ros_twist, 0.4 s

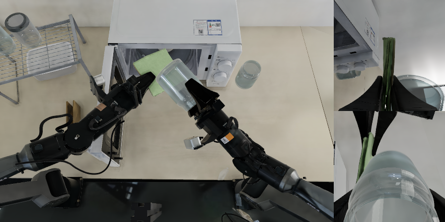R 210 -87 369, 70 66 27, -22 -15 96, 74. L 249 8 358, 75 -65 -15, -5 -27 96, 7. Camera -47 -48 866, 38 2 -93, 1 -100 -2

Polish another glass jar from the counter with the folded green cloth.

right_twist: {linear: {x: 0.000, y: -0.002, z: -0.005}, angular: {x: 0.85, y: 0.80, z: 0.34}}
right_gripper: {position: 0.033}
left_twist: {linear: {x: -0.001, y: 0.000, z: -0.002}, angular: {x: 0.00, y: 0.00, z: 0.00}}
left_gripper: {position: 0.000}
